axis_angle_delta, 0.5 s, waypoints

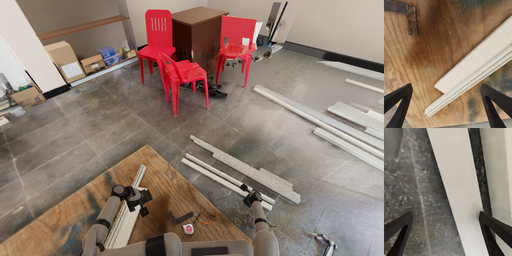R 492 -333 4, 22 7 -97, 65 -76 9, 88. L 362 391 284, 0 0 -100, -53 85 0, 89. Camera -48 72 1340, 70 1 -71, -1 -100 -3

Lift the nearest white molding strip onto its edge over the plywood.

right position: -0.9 0.7 -1.5; rotation: 0.44 0.90 0.07 0.5; gripper: 8.9
left position: 0.0 0.0 -0.1; rotation: -0.15 -0.90 -0.41 0.1
